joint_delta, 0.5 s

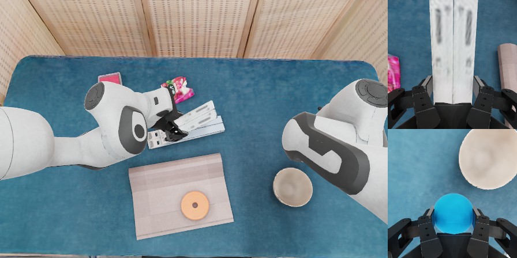R joints 2 12 -9 -134 4 146 96, 511 -312 111, -1 1 -100, -48 88 1, 51. L joints 39 39 -51 -130 -16 169 39, 569 59 76, 18 -54 -82, -95 -32 1, 58. Camera 246 -2 866, 37 2 -93, 8 -100 1

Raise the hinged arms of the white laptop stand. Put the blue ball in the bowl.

R505375490353460525526460 L651602393468494529602460
